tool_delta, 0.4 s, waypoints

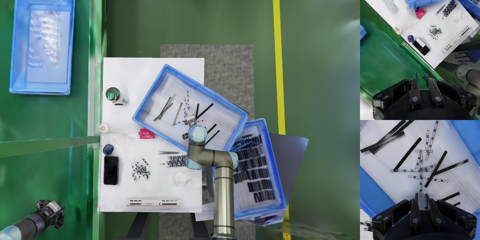R 78 1265 -22, 0 100 0, 95 0 33, 23. L -514 974 -336, -1 100 0, 69 0 -72, 23. Camera 1323, 0 100 4, 100 0 0

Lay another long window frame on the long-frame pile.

R500499528500500500492 L500500500500500500499
